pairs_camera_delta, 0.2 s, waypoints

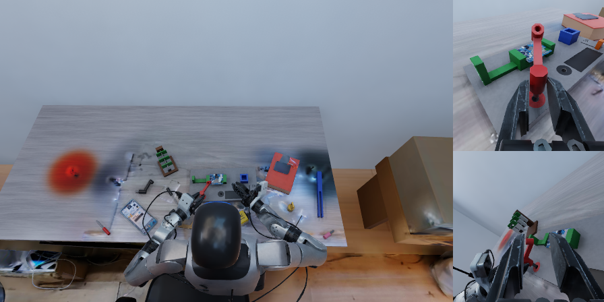R 37 130 982, -67 -64 39, 50 1 87, 24. L -105 184 1046, 62 -54 57, 78 53 -33, 17. Camera 1049, -2 -50 -87

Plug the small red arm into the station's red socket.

R: position x=+0 y=+0 z=+0 rotation rx=+0.1 ry=+0.0 rz=+0.0 grip=+1 | L: position x=+0 y=+1 z=+1 rotation rx=+0.1 ry=+0.0 rz=+0.2 grip=-17
